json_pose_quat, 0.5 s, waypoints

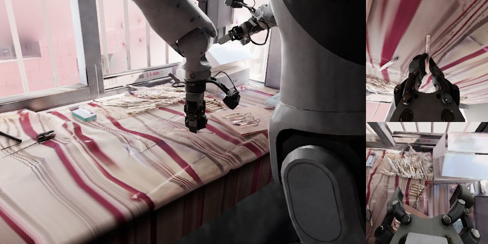R 459 -243 224, 82 13 -56, 14 -99 -3, 121. L 281 85 36, 0 -1 -100, -57 82 -1, 4. Camera -286 621 397, 69 -60 -40, -65 -76 1
{"right": {"position": [0.459, -0.243, 0.224], "rotation": [0.044, -0.880, -0.053, -0.469], "gripper": 0.121}, "left": {"position": [0.281, 0.085, 0.036], "rotation": [0.001, 0.300, -0.954, 0.003], "gripper": 0.004}}

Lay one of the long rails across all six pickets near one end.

{"left": {"position": [0.281, 0.054, 0.051], "rotation": [0.003, 0.210, -0.978, -0.001], "gripper": 0.000}}
